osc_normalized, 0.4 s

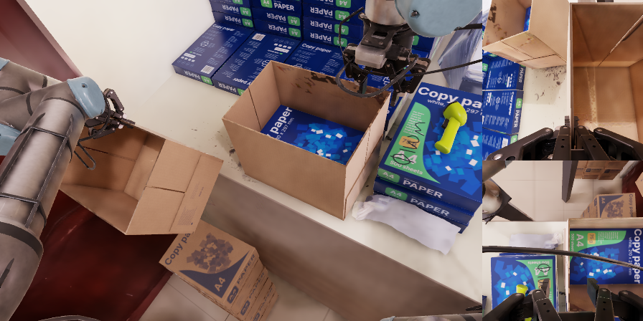R 433 -248 354, 0 0 -100, 71 70 0, 57. L 649 306 281, 16 -48 -86, -64 61 -46, 5. Camera 3 -3 846, 60 6 -80, -19 -96 -22

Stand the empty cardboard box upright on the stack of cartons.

[0.000, 0.000, 0.000, 0.000, 0.000, 0.000, -0.29, -0.065, 0.043, -0.123, 0.041, 0.043, -0.013, 1.00]
